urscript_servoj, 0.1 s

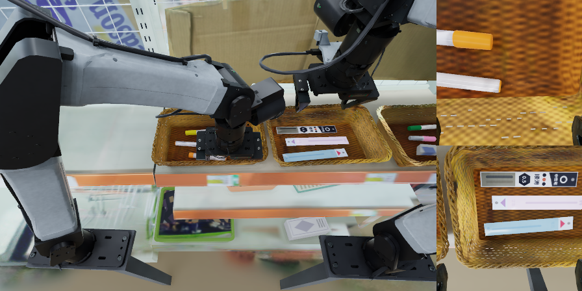R joints 24 85 78 -73 3 19, 267 -200 181, 18 2 -98, 8 -100 0, 98. L joints -60 111 80 -53 -10 -61, 213 -3 58, 19 1 -98, 3 -100 0, 98. Camera -88 1 533, 57 4 -82, 3 -100 -2
servoj([0.4219, 1.4828, 1.3536, -1.2685, 0.0547, 0.3356]) # right
rq_move(1) # right
servoj([-1.0470, 1.9407, 1.3905, -0.9324, -0.1744, -1.0704]) # left
rq_move(0) # left

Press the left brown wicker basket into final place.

servoj([0.4404, 1.4488, 1.3499, -1.2888, 0.0655, 0.3599]) # right
rq_move(0) # right
servoj([-1.0538, 1.9479, 1.3817, -0.9340, -0.1722, -1.0842]) # left
